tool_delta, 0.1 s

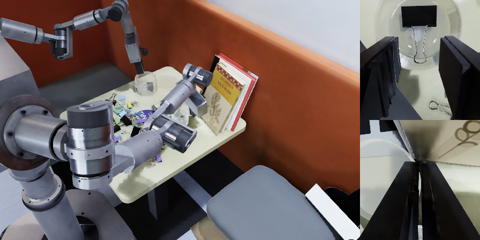R 54 921 1014, 10 94 32, 56 22 -80, 3. L -180 820 1192, 14 99 2, 10 0 -99, 30. Camera 939, 0 69 72, 100 1 0

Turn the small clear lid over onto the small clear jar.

R511495487500501500497 L500500500500500500499
